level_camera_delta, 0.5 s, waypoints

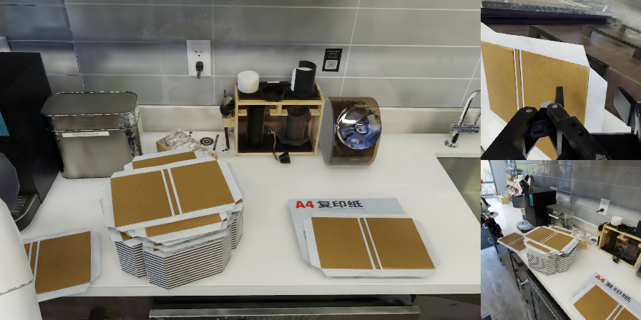R -569 767 494, 68 71 19, -68 70 -22, 56. Camera 777, 1 62 79, 100 -2 0

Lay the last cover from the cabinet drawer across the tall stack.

R500504502503500500499
